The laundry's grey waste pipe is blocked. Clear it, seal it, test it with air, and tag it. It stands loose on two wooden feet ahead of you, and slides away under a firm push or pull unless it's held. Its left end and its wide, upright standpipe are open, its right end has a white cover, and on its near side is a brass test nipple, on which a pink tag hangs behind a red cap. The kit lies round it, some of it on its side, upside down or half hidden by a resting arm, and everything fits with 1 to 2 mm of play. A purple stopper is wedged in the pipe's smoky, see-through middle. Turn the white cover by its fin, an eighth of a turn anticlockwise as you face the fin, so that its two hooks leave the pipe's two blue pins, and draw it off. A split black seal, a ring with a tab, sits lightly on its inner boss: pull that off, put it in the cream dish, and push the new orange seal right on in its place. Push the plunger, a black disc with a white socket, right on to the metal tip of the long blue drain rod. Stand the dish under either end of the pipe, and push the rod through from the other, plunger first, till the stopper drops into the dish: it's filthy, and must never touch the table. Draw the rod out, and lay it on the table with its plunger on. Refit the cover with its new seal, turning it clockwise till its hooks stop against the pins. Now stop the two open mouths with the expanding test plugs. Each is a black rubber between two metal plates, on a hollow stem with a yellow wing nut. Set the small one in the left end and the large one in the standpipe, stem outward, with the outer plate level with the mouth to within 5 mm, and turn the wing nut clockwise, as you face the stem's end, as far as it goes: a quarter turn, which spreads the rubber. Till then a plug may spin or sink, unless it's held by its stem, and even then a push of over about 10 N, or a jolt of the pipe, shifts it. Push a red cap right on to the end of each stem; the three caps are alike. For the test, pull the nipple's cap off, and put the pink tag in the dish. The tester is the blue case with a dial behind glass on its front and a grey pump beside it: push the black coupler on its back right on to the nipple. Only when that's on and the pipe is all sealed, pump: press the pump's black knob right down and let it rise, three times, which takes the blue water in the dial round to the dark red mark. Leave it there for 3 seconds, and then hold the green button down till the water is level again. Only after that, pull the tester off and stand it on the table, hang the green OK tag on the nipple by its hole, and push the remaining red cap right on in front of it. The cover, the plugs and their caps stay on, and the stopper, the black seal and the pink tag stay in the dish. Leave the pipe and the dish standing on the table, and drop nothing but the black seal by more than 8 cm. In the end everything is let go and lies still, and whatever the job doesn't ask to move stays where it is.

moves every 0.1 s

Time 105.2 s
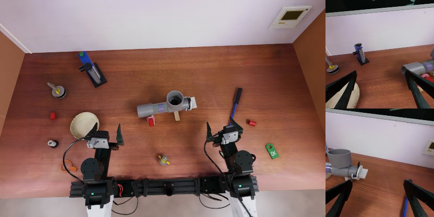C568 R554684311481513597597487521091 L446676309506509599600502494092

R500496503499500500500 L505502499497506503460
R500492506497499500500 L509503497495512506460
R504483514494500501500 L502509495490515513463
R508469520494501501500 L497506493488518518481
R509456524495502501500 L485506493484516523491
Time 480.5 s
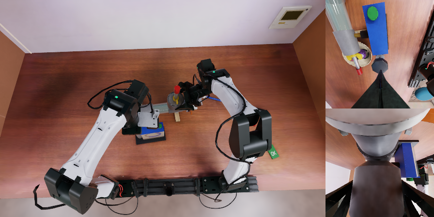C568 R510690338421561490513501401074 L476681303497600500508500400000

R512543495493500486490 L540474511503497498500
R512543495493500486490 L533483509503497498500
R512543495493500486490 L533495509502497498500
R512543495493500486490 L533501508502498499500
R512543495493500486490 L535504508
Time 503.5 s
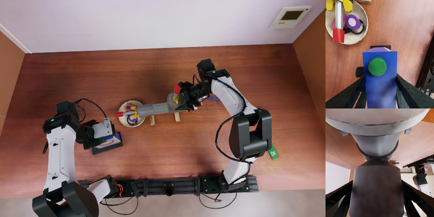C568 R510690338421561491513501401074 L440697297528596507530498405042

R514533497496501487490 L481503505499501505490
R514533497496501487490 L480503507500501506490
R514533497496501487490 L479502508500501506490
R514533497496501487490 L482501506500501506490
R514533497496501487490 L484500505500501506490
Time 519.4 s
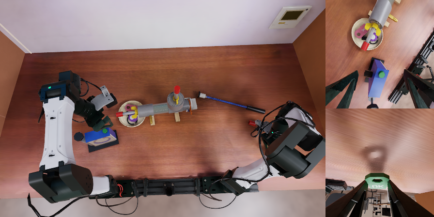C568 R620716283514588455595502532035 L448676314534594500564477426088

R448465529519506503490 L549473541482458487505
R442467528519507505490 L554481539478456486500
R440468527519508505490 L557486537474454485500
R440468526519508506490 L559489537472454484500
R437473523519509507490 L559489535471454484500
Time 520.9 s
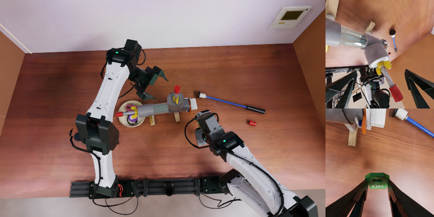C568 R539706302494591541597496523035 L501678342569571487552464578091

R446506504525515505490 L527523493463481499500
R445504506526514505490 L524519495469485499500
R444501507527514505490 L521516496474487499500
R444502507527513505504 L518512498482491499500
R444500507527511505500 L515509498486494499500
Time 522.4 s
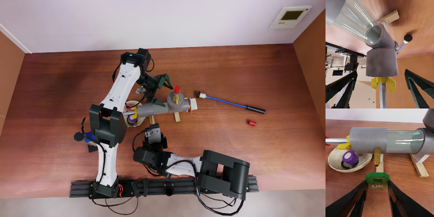C568 R485714308484554583598501518035 L508688337572564472535501594091

R497494507503503500490 L507502502
R498494507503503500490 L507501502
R498494507503503500490 L506500503
R498494507503503500504 L506500503
R498494507503503500500 L505500503
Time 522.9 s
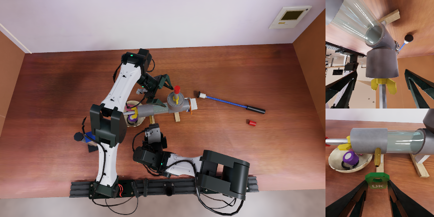C568 R485713308484554583598502518035 L508688336572564472535502594091

R498494507503503500490 L505500503
R498494507503503500490 L505500503
R499496505502502499490 L505500503
R501498503502501499504 L505500503
R501500502 L505500503
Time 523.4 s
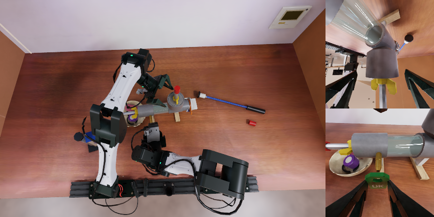C568 R484712310486552584599501516035 L508688336572564472535502594091

R501500501501501499490 L505500503
L505500503
L505500503
R500500500500500500504 L505499503
L503498502
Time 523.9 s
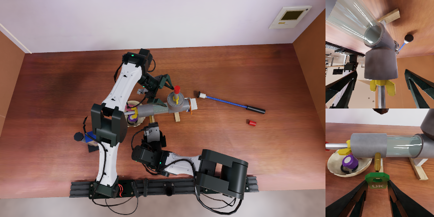C568 R484712310486551585599501515035 L509689337572563471535502594091

R500500500500500500490 L502498501
L501499501
hold
R500500500500500500504 L504493500502500499500
L507487498504499498500
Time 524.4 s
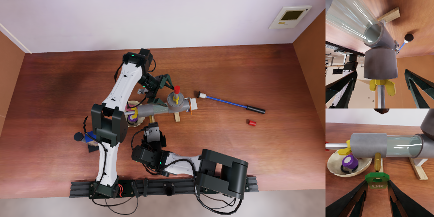C568 R484712310486551585599501515035 L510689337572563472535502594091

R500500500500500500490 L513492496504499498500
L516498491
L515500486
L514498487500500499500
L509494489
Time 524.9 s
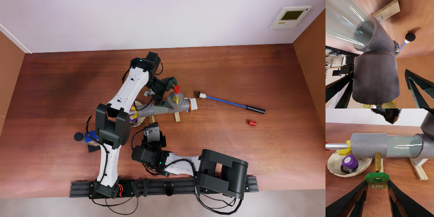C568 R484712310486551585599501515035 L517693336573563472536500593091

L505491492502500499500
L500489494502500499476
L499487494503500499476
L498486496504500498487
L498486497504500498493
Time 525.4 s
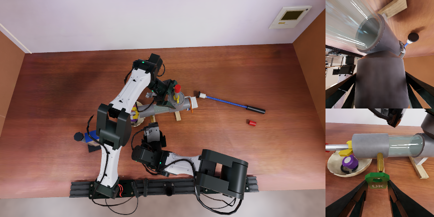C568 R484712310486551585599501515035 L518694335573562471536501593074

L498486497504500498493
L498486497504500498493
L498486497504500498490
L498486497504500499490
L496497498502500501490
L494506498501500503490
L493511499500500504490
L491516498500500507490
L489520499500500508490
L488524498500500510490
L488524498500500510490
L487527498499500511490
L486530498499500512490
L485532498499500513490
L484535497498500514490
L484536497498500514490
L484537497498500514490
L484537497498500514490
L483537497498500514490
L484537497498500514490
L484537497498500514490
L484537497498500514490
L483537497498500514490
L483537497498500514490
L484537497498500514490
R501500498 L484537497498500514490
R502500497500499500490 L483537497498500514490
R504501496500497499490 L483537497498500514490
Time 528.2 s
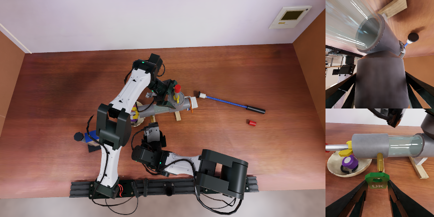C568 R484712310486551585599501516035 L518694335573562472535501594074

R506501495500496499490 L484537497498500514490
R507502498500497499490 L484537497498500514490
R506501501 L484537497498500514490
R503499502 L483537497498500514490
R504500502 L484537497498500514490
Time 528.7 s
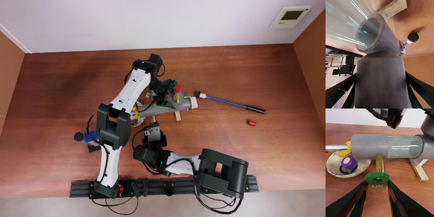C568 R485712311486550585599500517035 L518694335573562472535501594074

R503500499 L484537497498500514490
R503500498 L483537497498500514490
R502500497 L484537497498500514490
R502500497 L484537497498500514490
R502500498 L484537497498500514490
R502500498 L484537497498500514490
R503500498 L483537497498500514490
R503500497 L484537497498500514490
R503500497 L484537497498500514490
R502500497 L484537497498500514490
R502500497 L484537497498500514490
R502500497 L483537497498500514490
R503500497 L484537497498500514490
R502500497 L484537497498500514490
R502500498 L484537497498500514490
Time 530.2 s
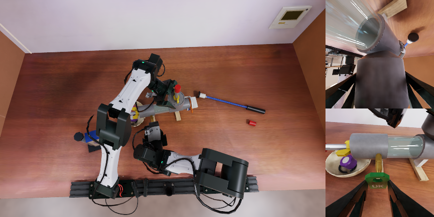C568 R485713311486550585598499517035 L518694335573562472535501594074

R502499498 L483537497498500514490
R502499498 L484537497498500514490
R503499498 L484537497498500514490
R503499498 L483537497498500514490
R503499498 L483537497498500514490
R502499498 L484537497498500514490
R502498498 L484537497498501514490
R502498499 L483537497498500514490
R501497499 L484537497498500514490
R502497499 L484537497498500514490
R501497499 L484537497498500514490
R501497499 L483537497498500514490
R501497499 L484537497498500514490
R501497499 L484537497498500514490
R501497499 L484537497498500514490
R501497499 L484537497498500514490
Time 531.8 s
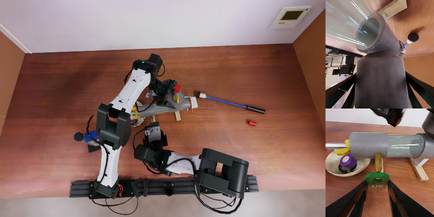C568 R485713311485551585598499518035 L518694335573562472535501594074

R501497499 L484537497498500514490
R501498499 L484537497498500514490
L484537497498500514490
L483537497498500514490
L483537497498500514490
L483537497498500514490
R500500501 L484537497498500514490
R499500503 L484537497498500514490
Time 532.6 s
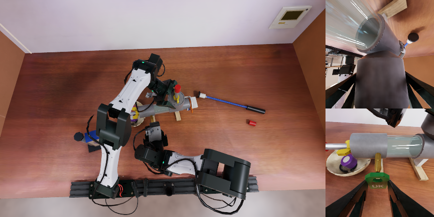C568 R486712311484551585598500518035 L518694335573562472535501594074

R499500505 L483537497498500514490
R498500507 L484537497498500514490
R498501508 L484537497498500514490
R497501508 L484537497498500514490
R495501509500499499490 L484537497498500514490
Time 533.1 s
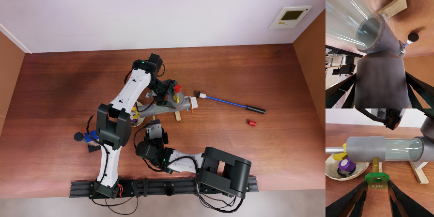C568 R486712313484551585598501518035 L518694335573562472535501594074

R494502510 L483537497498500514490
R494502511 L483537497498500514490
R495502512 L484537497498500514490
R495502512 L484537497498500514490
R495502512 L484537497498500514490
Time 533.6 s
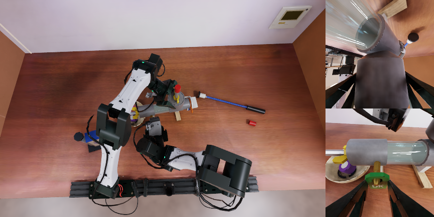C568 R485712316482552584598501520035 L518694335573562472535501594074

R496502514 L484537497498500514490
R496502512 L483537497498500514490
R496502511 L484537497498500514490
R497502509501503499490 L484537497498500514490
R497502507501503499490 L483537497498500514490
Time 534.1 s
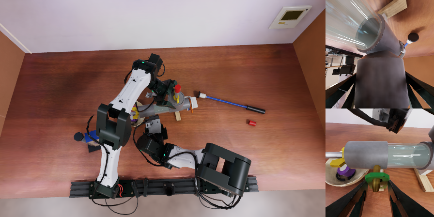C568 R485712318482552584598501521036 L518694335573562472535501594074

R497502507501503499490 L483537497498500514490
R497502506501503499490 L484537497498500514490
R497502506501503499490 L483537497498500514490
R497502506501503499490 L484537497498500514490
R497502506501502499490 L484537497498500514490
R498502506501502499490 L483537497498500514490
R498503506501503499490 L484537497498500514490
R498503506501503499490 L484537497498500514490
R498503506501503499490 L484537497498500514490
R498503506501502499490 L484537497498501514490
R498502506501502499490 L484537497498500514490
R498503505501502499490 L484537497498500514490
R498503505501503499490 L483537497498500514490
R498503506501503499490 L484537497498500514490
R498502506501503499490 L484537497498500514490
R498502506501503499490 L483537497498500514490
R498502505501502499490 L484537497498500514490
R498502505501502499490 L484537497498501514490
R498503506501503499490 L483537497498500514490
R498502505501503499490 L484537497498500514490
R498502505501503499490 L484537497498500514490
R498502506501503499490 L484537497498501514490
R498502506501503499490 L484537497498500514490
R498502506502503499490 L484537497498500514490
R498502505502502499490 L483537497498500514490
R497503507501502498490 L483537497498500514490
R498503508501502498490 L484537497498501514490
R497503509501503499490 L484537497498500514490
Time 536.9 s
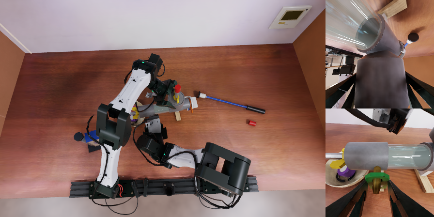C568 R484711318482552584598501521035 L518694335573562472535501594074

R497503510501503499490 L484537497498500514490
R497502509501503499490 L483537497498500514490
R497502508 L484537497498500514490
R497502507 L484537497498500514490
R497502507 L484537497498500514490
R497502507 L484537497498500514490
R497502507 L483537497498500514490
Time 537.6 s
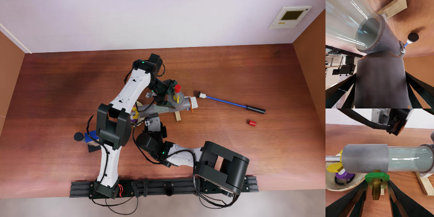C568 R484711320483551584598501519035 L518694335573562472535501594074

R498503504 L483537497498500514490
R499503501 L484537497498501514490
R499502500 L484537497498500514490
L484537497498500514490
L484537497498500514490
R499502499 L484537497498500514490
R499502499 L483537497498500514490
R499502499 L484537497498501514490
L484537497498500514490
L484537497498500514490
